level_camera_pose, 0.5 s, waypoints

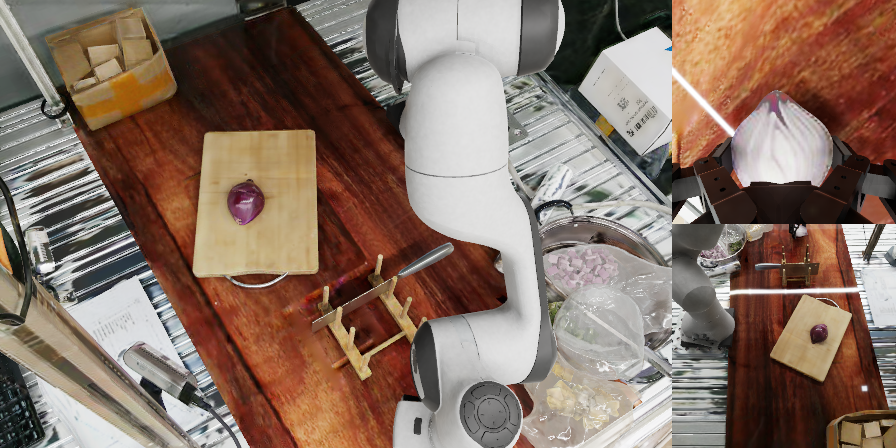R 182 970 120, -1 100 1, 16 0 99, 77. Camera 1000, 2 88 48, 100 -2 0
R546742280499600501516500599077

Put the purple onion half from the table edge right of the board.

R544726283499600501516500599038
